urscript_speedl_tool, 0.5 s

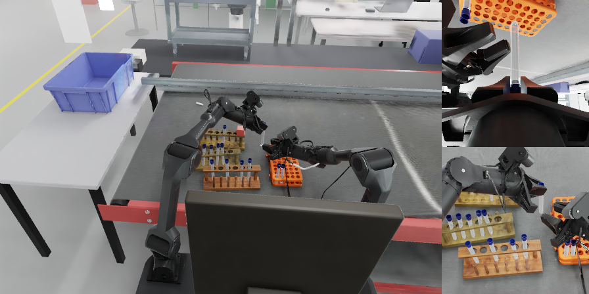R 199 754 958, -67 28 68, -71 0 -70, 31. L 166 677 979, 76 57 31, -37 0 93, 14. Camera 927, 0 63 78, 100 0 0

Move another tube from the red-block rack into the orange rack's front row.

speedl(in_tool([-0.027, -0.010, -0.033, -0.01, 0.01, 0.00]), a=5) # right
rq_move(154) # right
speedl(in_tool([0.000, 0.001, -0.001, 0.00, 0.00, 0.00]), a=5) # left
rq_move(225) # left
